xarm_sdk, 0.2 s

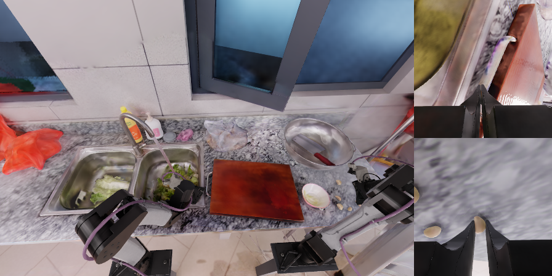R 185 -644 16, 24 4 -97, 24 -97 2, 12. L 278 75 27, 76 -35 -55, 34 -50 79, 0. Camera -88 65 802, 66 -3 -75, -5 -100 -1
right.set_servo_cartesian([185.3, -643.6, 15.7, 179.0, -14.3, 13.9])
right.set_gripper_position(120)
left.set_servo_cartesian([278.1, 75.0, 27.2, 124.6, -15.3, 55.2])
left.set_gripper_position(0)

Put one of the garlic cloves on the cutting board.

right.set_servo_cartesian([185.4, -642.8, 35.1, 178.8, -14.4, 14.0])
right.set_gripper_position(0)
left.set_servo_cartesian([279.6, 88.9, 29.1, 124.7, -15.7, 55.6])
